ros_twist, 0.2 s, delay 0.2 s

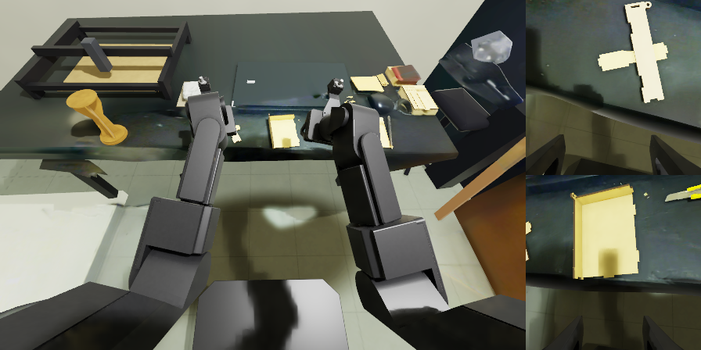R 598 -102 124, 56 27 -78, 4 -95 -30, 40. L 623 152 104, 47 10 -88, 22 -98 1, 59. Base. Camera 213 29 546, 52 -1 -86, -2 -100 0

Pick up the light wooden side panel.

right_twist: {linear: {x: 0.000, y: 0.000, z: 0.000}, angular: {x: 0.00, y: 0.00, z: 0.00}}
right_gripper: {position: 0.040}
left_twist: {linear: {x: 0.000, y: 0.000, z: 0.000}, angular: {x: 0.00, y: 0.00, z: 0.00}}
left_gripper: {position: 0.060}
cmd_vel: {linear: {x: 0.050, y: -0.003}, angular: {z: 0.00}}
